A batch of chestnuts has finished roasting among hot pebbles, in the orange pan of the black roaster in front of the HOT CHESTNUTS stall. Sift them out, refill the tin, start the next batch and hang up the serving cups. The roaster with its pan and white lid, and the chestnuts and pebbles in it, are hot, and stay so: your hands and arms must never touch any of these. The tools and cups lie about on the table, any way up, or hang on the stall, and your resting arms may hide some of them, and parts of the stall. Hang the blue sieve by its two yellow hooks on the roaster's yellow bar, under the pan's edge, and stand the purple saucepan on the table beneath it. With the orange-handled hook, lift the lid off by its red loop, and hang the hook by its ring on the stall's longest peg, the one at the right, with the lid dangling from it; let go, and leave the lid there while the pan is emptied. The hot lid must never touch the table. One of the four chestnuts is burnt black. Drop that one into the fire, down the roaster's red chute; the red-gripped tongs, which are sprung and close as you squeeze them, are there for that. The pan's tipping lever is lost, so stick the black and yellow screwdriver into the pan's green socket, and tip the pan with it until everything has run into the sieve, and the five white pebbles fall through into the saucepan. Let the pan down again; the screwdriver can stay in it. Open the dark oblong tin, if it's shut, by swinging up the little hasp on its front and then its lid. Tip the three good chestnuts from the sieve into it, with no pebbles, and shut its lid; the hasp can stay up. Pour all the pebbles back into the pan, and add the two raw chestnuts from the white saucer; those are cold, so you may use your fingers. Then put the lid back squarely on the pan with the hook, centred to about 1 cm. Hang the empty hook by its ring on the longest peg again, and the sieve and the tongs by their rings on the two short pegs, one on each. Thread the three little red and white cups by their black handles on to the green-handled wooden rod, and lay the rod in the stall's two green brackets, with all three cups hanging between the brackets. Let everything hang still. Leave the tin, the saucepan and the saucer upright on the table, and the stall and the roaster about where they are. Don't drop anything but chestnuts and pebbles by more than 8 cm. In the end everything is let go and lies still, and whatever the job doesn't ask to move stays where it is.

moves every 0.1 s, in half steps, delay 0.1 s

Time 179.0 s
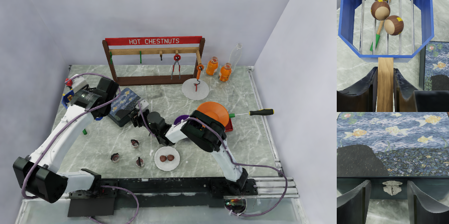C558 R458717382427517566567504574040 L419674363434557549559498581016

R496476505505500507500
R497486503
R499494502
R499496502
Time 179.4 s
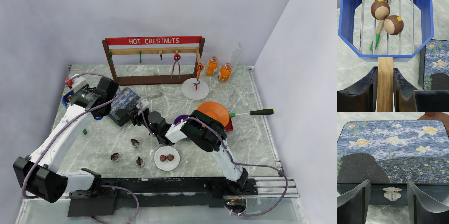C558 R458714382426512566567504574040 L419674363434557549559498581016

R499496502
R499496502
R499496502
R499496502
R499496502
R499496502
R499496502
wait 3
R509502492
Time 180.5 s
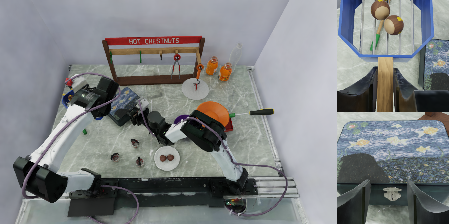C558 R458714383426512566567504574040 L420674363434557549559498581016

R517504486498500499500
R524510481497500497500
R528516477494500495500
R520522483492500493500
R514528491491500492500
R509528492491500492500
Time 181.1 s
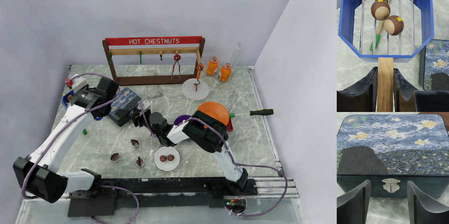C558 R460715381426515566567504574040 L420674363434557549559498581016

R510534495489500491500
R507532495490500494500
R505530497490500494500
R503528497490500494500
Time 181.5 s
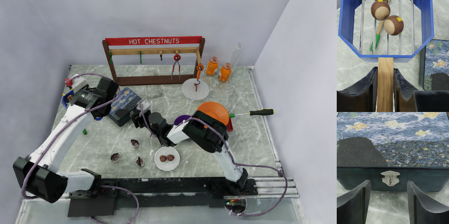C558 R460718381427519566567503574040 L420674363434557549559498581016

R500530500490498494500
R499530502490498494500
R498526499491498495500
R501526498493500496500
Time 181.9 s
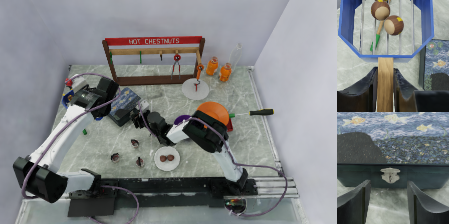C558 R460720381428523565567503574040 L420674363434557549559498581016

R504526498493500496500
R503522497493500499500
R503520497493498499500
R501518498
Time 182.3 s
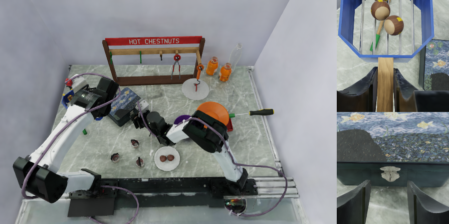C558 R460721381428525565567503574040 L420674363434557549559498581016

R501518498
R503516500
R501514498
R501514498
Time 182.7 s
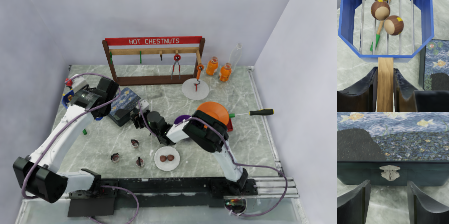C558 R460721381428525564567505574040 L420674363434557549559498581016

R501514498
R501512498
R501510498
R500504500
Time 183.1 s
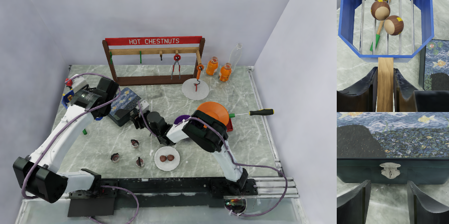C558 R460722381428526564567505574040 L420674363434557549559498581016

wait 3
R497500503
R496500505
R493500508
R492500509
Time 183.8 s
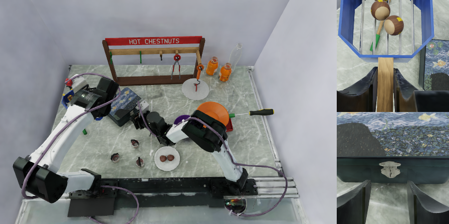C558 R460723381428527564567505574040 L420674363434557549559498581016

R491500511
R494500510
R494502510500502500500
R494502510
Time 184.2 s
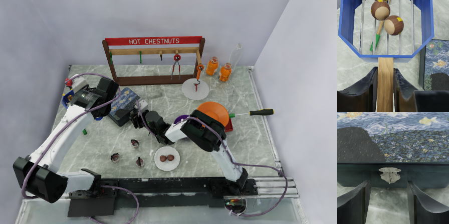C558 R459723382428526564567505574040 L420674363434557549559498581016

R492502509
R492502509
R495500506
R498500506
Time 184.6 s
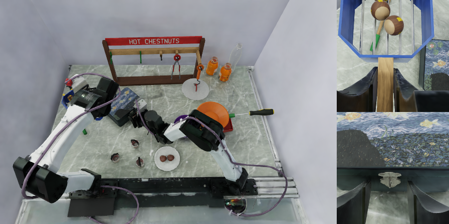C558 R458724383428526564567505574040 L420674363434557549559498581016

hold
hold
R500498503500502500460
R499498502502500501460
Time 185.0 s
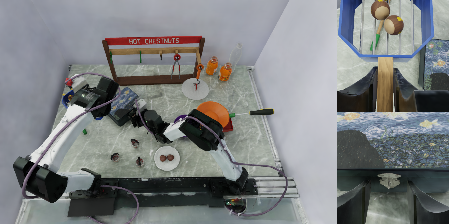C558 R457724383428526564567505574026 L420674363434557549559498581016

R499498502502500501475
R500498500502500501478
R500498500502500501478
R500498500502500501478
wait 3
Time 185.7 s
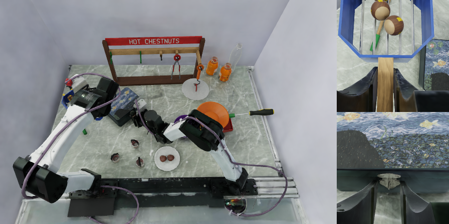C558 R457724383428526564567505574023 L420674363434557549559498581016

hold
R500498500495500496490
R500498500492500493490
R501498498489500488490
R501498498485500484490
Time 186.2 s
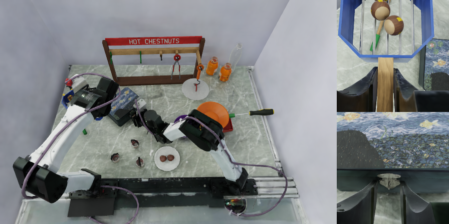C558 R457724384428527564567505574023 L420674363434557549559498581016

R505498497482500481490
R510498495480500480490
R514498493479500479490
R515500492479500479490
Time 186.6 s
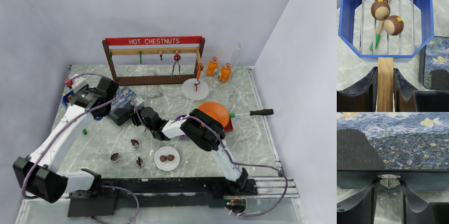C558 R456724385430534563568505573023 L420674363434557549559498581016

R514498491477500477490
R515500489477500477490
R516498488477500477490
R519498487477500477490
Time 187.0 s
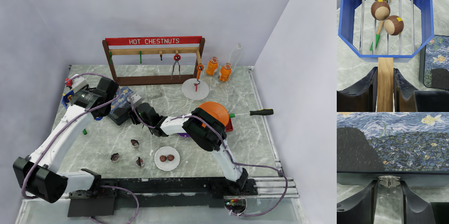C558 R456724385432543560568505573023 L420674363434557549559498581016

R519498487477500477490
R520498486479500476490
R520498486477500477490
R522498484477500477490
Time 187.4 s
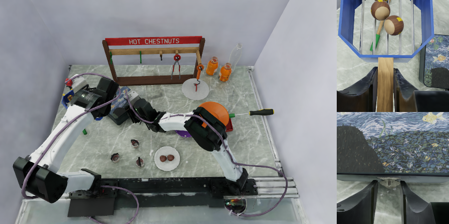C558 R455724385436552556568505573023 L420674363434557549559498581016

R520498486477500477490
R519498485479500479490
R517498486479500479490
R515500486480500480490
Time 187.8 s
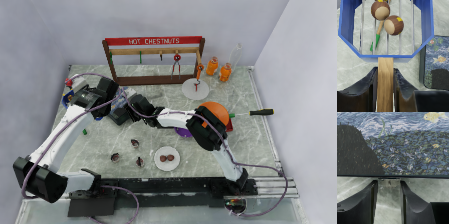C558 R456723385440562552568505573023 L420674363434557549559498581016

R513504488480500480490
R515508486480500480490
R516510488479500479490
R517510486479500479490
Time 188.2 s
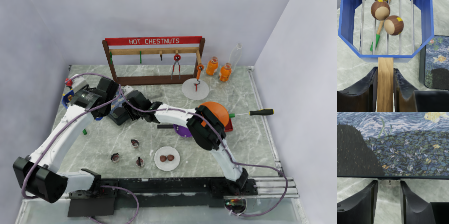C558 R456722385445569547569505572023 L420674363434557549559498581016

R519504485482500481490
R520498483485502484490
R521490482488502487490
R519484485489502488490
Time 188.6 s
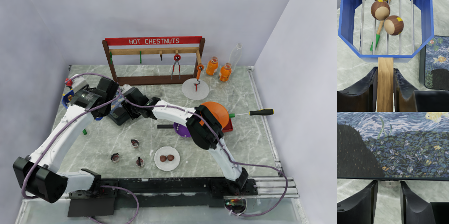C558 R457722384449575543569505572023 L420674363434557549559498581016

R517478486491500492490
R515474486492500493490
R515474486492500493490
R515468489494500495490
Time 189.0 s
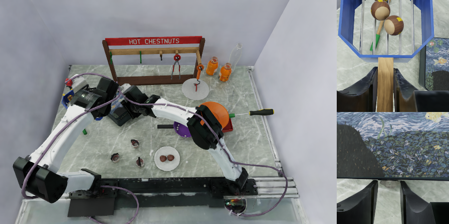C558 R458720383452577541569505572023 L420674363434557549559498581016

R514460491494502495490
R512458489495502496490
R511456491495502496490
R511458491495500496490
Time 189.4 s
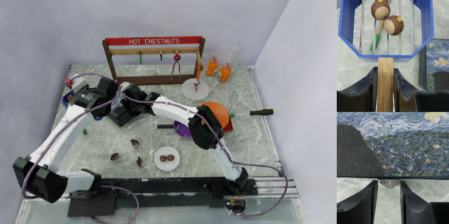C558 R458717383453579540569505572023 L420674363434557549559498581016

R511458491495500496490
R511458491495500496490
R512462492494500495490
R512466492494500495490
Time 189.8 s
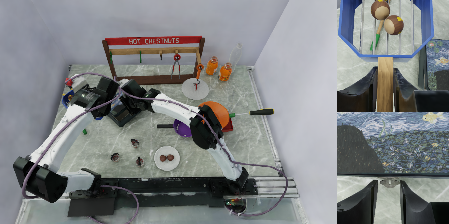C558 R458711383453579540569505572023 L420674363434557549559498581016

R512476492494500495490
R514492491492502493490
R515502489494502492490
R514504491494502495490
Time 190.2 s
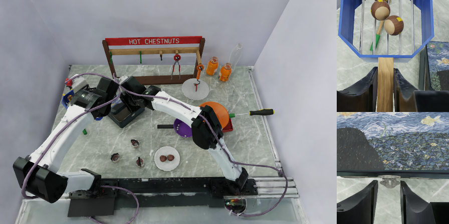C558 R457707384453579540569505572023 L420674363434557549559498581016

R514504491494500495490
R512504489494500495490
R514504491494500495490
R509500492
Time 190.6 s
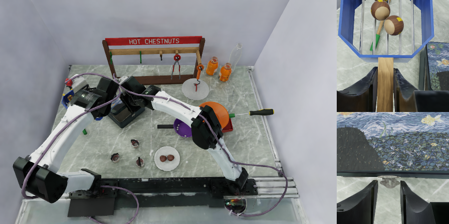C558 R458708383454580539569505572023 L420674363434557549559498581016

R505498497
R503496500
R499494502
R497494503
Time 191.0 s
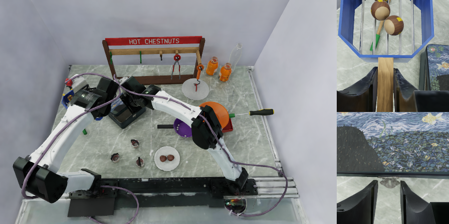C558 R460708382456582537569505572023 L420674363434557549559498581016

R497494503
R497494503
R497494503
R497496503
R497494503
R497496503
R497496503503500503522
R496496502503500503522
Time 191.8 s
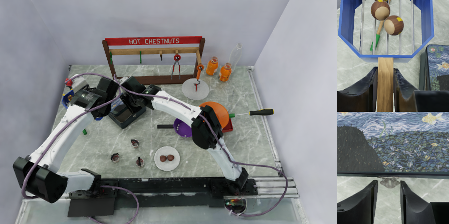C558 R460708382456582537569505572023 L420674363434557549559498581016

R497496503503500503520
hold
hold
R504502495
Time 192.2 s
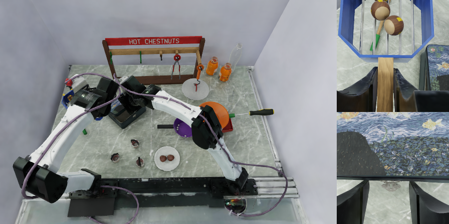C558 R459708383454580538569506572044 L420674363434557549559498581016

R504502495
R503500497503500503500
R501498498509502508500
R500496500515502513500
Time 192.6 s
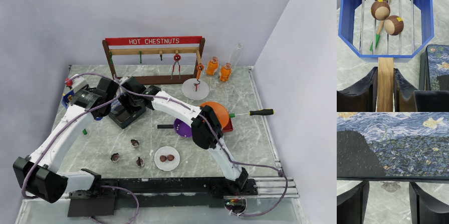C558 R459710382455581537569506572044 L420674363434557549559498581016

R492480506521502518500
R483464517527502526500
R479460521530502529500
R477462520530502529500
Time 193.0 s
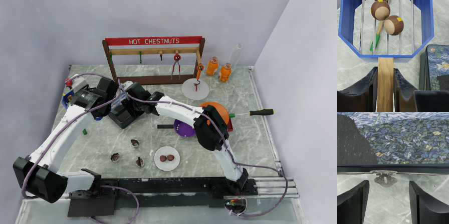C558 R462713381451577541570505572044 L420674363434557549559498581016

R477464520530502529500
R476466519530502529500
R476466516530500529500
R474462515530500529500
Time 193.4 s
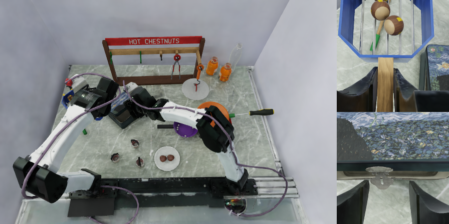C558 R462714382445567549570506571044 L420674363434557549559498581016

R473460513532500528500
R473458513532498528500
R473456513532498528500
R471444515532498528500
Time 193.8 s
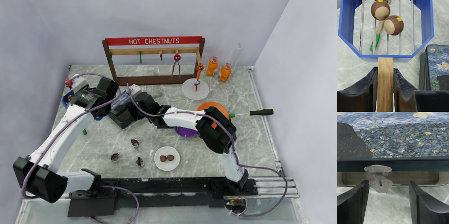C558 R461714383439556555570506571044 L420674363434557549559498581016

R470430519532500528500
R465416522533500529500
R463410524533500529500
R461412527532500528500
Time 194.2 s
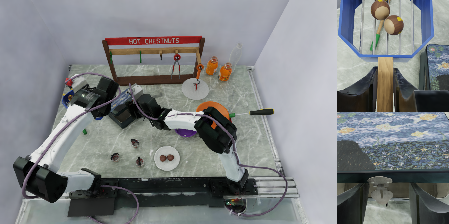C558 R458710386433543561569506572044 L420674363434557549559498581016

R459416528532500528500
R454424534527500524500
R449430540525500520500
R442442548519500514500
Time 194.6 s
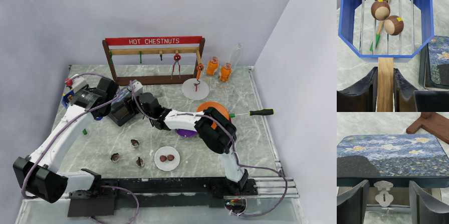C558 R455699389429528565568506573044 L420674363434557549559498581016

R444464549515500507500
R448486548507500501500
R449500546
R452510546501500493500
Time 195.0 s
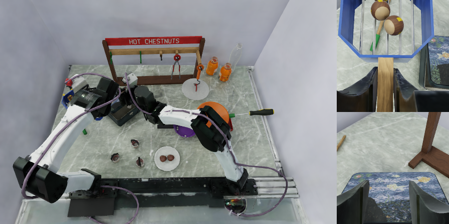C558 R446689395427517566568507573044 L420674363434557549559498581016

R454518547498500490500
R467530535496500489500
R470536532496498489500
R472540529496498489500
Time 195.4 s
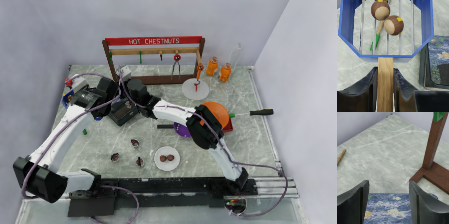C558 R440685401427515567568507573044 L420674363434557549559498581016

R470534532498498490500
R478534526498500490500
R480536520496498489500
R481534518496498489500
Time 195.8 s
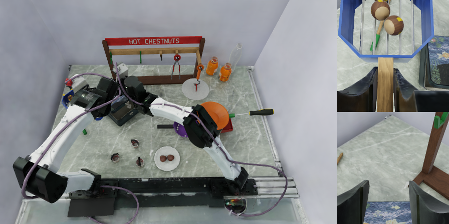C558 R437685404427516567569507573044 L420674363434557549559498581016

R480532520498498490500
R480534520498498490500
R481538518498498490500
R480538520498498490500
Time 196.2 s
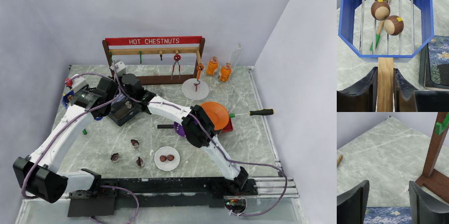C558 R435685406428516567569506573044 L420674363434557549559498581016

R484538515498498490500
R489538512498498490500
R493538508498498490500
R495534506499498492500
